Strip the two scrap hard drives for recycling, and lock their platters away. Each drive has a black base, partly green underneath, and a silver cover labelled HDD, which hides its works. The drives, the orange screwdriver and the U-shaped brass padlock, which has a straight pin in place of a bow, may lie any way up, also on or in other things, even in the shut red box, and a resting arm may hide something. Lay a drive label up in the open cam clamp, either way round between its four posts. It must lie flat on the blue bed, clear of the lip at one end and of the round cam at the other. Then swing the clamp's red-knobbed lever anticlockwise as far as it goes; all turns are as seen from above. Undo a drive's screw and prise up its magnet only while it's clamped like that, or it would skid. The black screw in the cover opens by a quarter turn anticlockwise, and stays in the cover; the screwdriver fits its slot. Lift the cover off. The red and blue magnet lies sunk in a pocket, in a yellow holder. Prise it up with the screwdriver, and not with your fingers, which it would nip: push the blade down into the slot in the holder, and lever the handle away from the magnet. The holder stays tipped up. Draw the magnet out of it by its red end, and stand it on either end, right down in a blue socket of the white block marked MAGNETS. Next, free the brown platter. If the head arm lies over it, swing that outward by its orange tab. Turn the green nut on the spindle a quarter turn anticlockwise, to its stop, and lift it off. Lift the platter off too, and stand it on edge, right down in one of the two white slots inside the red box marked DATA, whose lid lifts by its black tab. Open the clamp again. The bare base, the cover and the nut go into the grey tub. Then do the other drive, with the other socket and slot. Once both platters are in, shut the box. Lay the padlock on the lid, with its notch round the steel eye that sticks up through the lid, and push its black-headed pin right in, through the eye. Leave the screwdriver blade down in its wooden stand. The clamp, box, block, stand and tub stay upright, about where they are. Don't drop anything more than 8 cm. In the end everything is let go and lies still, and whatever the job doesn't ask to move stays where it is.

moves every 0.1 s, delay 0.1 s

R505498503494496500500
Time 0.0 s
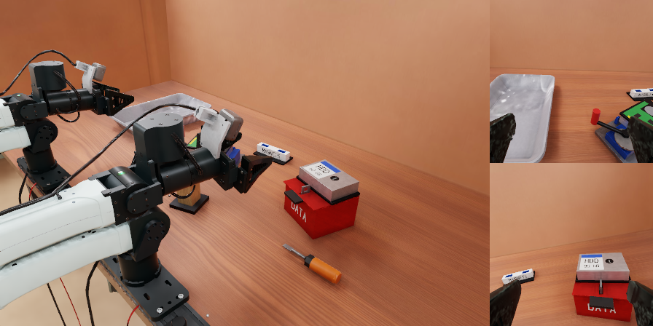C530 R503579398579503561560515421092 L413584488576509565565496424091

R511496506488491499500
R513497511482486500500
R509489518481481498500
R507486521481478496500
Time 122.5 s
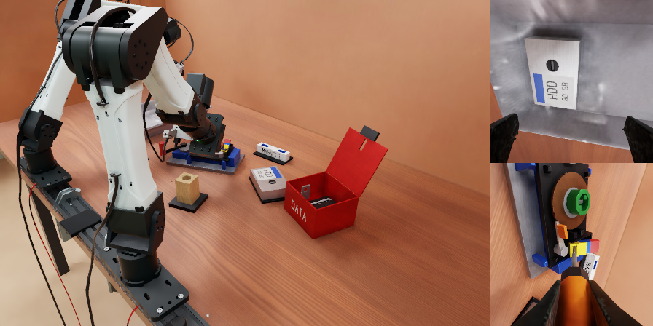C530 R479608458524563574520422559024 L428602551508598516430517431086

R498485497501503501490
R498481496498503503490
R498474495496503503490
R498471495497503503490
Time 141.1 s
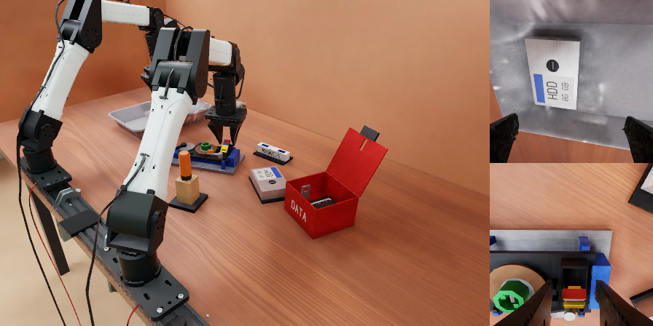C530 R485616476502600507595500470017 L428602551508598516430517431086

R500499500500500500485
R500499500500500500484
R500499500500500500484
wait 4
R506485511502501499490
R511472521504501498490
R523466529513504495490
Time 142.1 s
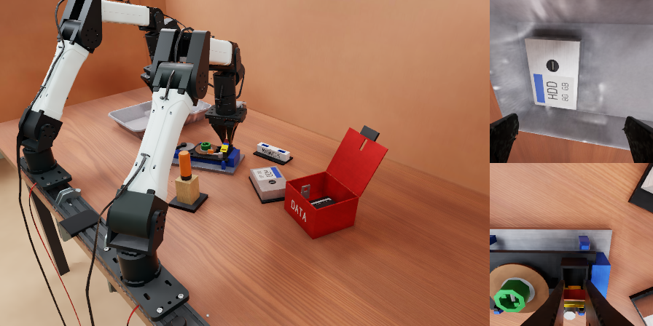C530 R485615477501600504595500470017 L428602551508598516430517431086

R531464531521506491490
R539471524522508490490
R544474518522510489490
R543476509520511489490
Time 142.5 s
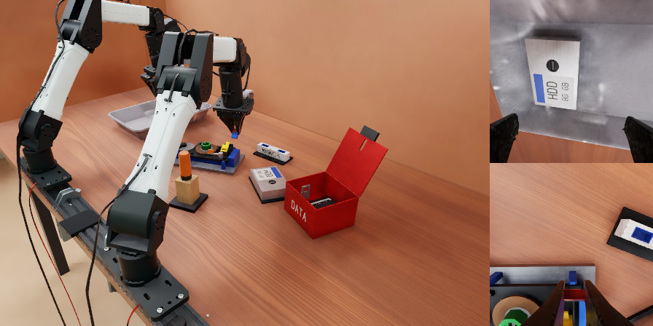C530 R495612487510596526594499465017 L428602551508598516430517431086

R540477506520511489490
R538477501520511489490
R537476498520512489490
R536476492520512490490
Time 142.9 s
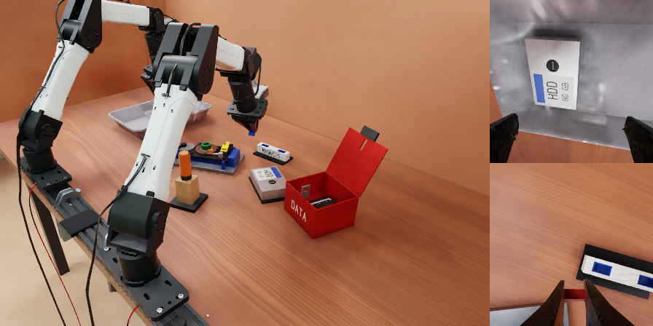C530 R506611491524586544590497457017 L428602551508598516430517431086

R535476489520513490490
R533478484520513490490
R532480481520513490490
R530483477519513490490
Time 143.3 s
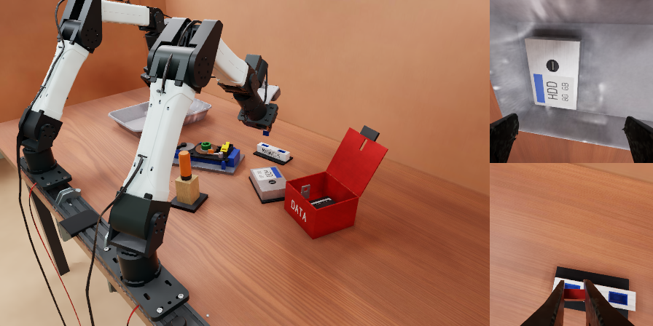C530 R516610488538571559585498448017 L428602551508598516430517431086

R529485474519513491490
R521493478513510494490
R514498484508508497490
R509498491506505498490
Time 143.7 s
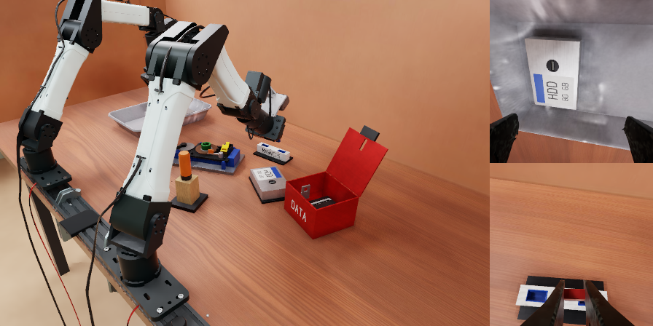C530 R522613482548560564580499440017 L428602551508598516430517431086

R507498495505504499490
R507502494503504500490
R507504494503504500490
R507506495502504500490
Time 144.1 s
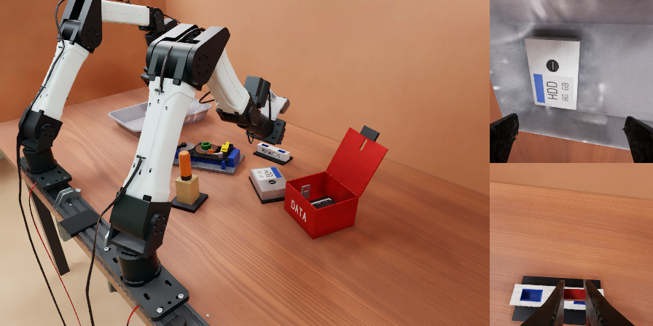C530 R523613482550556566580500440017 L428602551508598516430517431086

R507510494501504500490
R507512494501504501490
R507512493501504501490
R507509494501504501490
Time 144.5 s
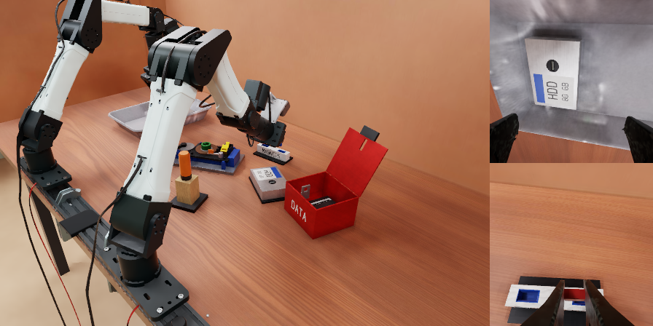C530 R523615481550556566580500439017 L428602551508598516430517431086

R506505495501504501490
R506503495501504501490
R506502496501504500490
R506502496501503500490
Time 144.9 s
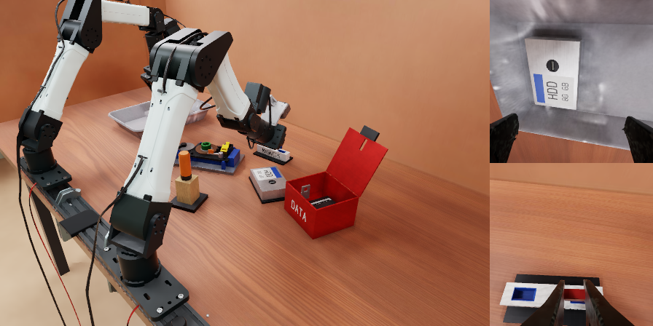C530 R523616481551556565579500439017 L428602551508598516430517431086

R505502496501503500490
R504503496501503501490
R503502497
R502501499
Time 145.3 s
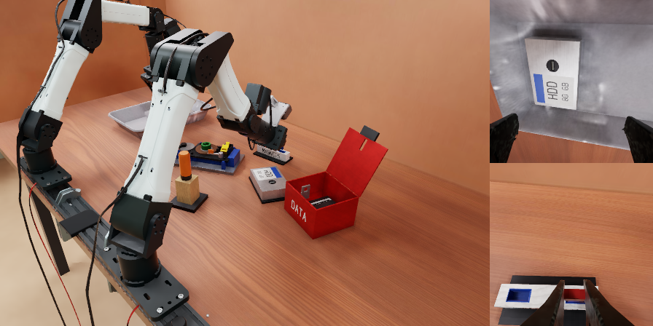C530 R524617480552556565578501437017 L428602551508598516430517431086

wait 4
R501498501
R502496501
R502496501
R502496502
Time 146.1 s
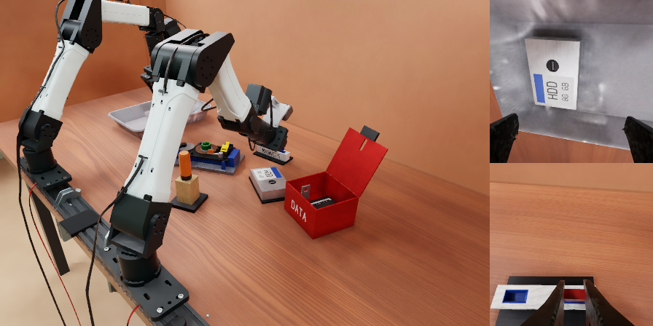C530 R525617480553556564577501436017 L428602551508598516430517431086

R501496502
R500496503
R500496503
R500496503
R500496503
R501495503
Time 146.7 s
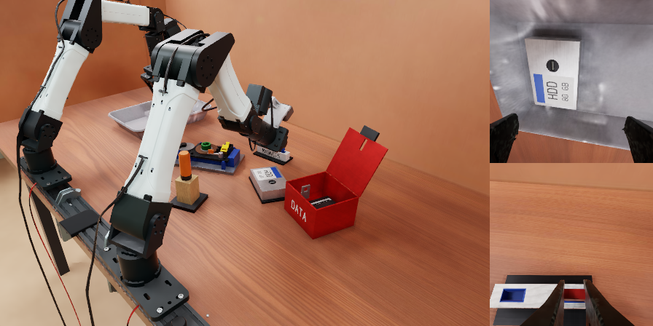C530 R525617479552556564577501436017 L428602551508598516430517431086

R501495503
R501495504
R501495504
R501495503
R500497502
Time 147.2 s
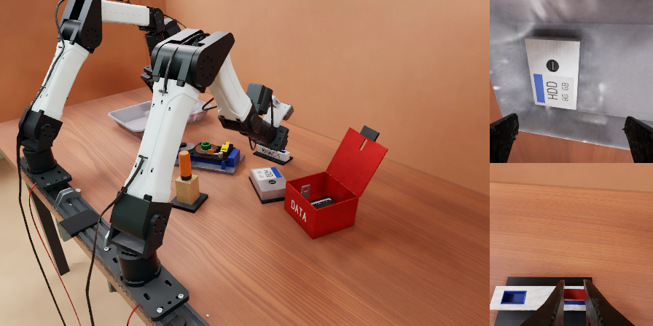C530 R526616480553556564577501436017 L428602551508598516430517431086

R500498501
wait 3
R499498502501499499490
R498498503
R498498503
R499499502
R499498503
R499499502
R498499502
R498500502
R498501501
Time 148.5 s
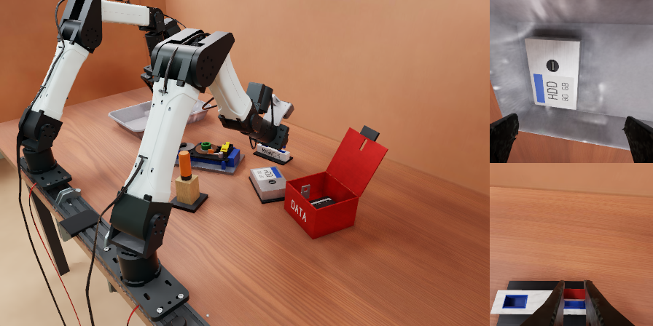C530 R526616481553555565577501436017 L428602551508598516430517431086

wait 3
R501504499
R502506498
R501510497498500501490
R499514497497500502490
